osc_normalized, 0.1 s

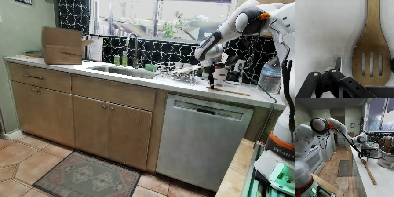R 477 437 16, 14 -32 -94, -92 -38 -1, 79. Camera -698 110 266, 73 59 -33, 65 -75 10

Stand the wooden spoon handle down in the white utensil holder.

[0.000, 0.000, -0.012, 0.000, 0.000, 0.000, -0.80]
